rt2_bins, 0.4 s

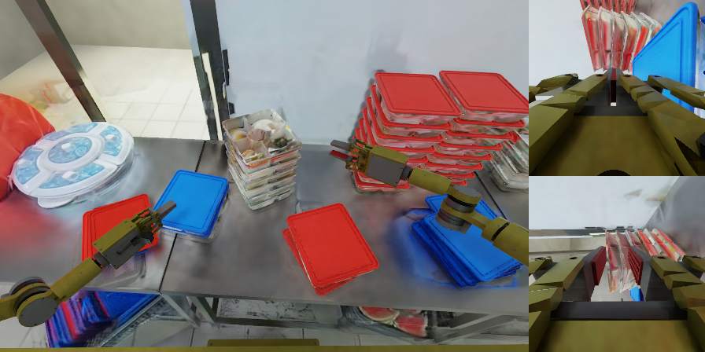R 645 -230 268, 62 78 -13, -9 -10 -99, 31. L 479 271 197, 81 -58 -8, -6 5 -100, 0. Base. Head 0 49. Camera 64 0 810, 65 -1 -76, -1 -100 0

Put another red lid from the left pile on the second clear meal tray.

0 190 183 131 119 135 125 145 162 212 121 139 141 185 255 128 128 128 128 128
